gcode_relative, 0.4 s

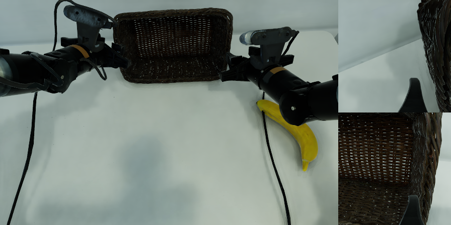R 446 -158 117, 90 24 -37, 26 -97 1, 54. L 478 157 133, 82 -27 -50, -37 -92 -11, 52. Camera 57 6 512, 50 2 -86, -1 -100 -4

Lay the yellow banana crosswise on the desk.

T1 G91 G1 X-57.5 Y-55.0 Z2.5 A-12.0 B17.1 C2.4 S65.2
T2 G91 G1 X10.9 Y10.9 Z23.5 A24.2 B0.8 C-13.5 S56.8
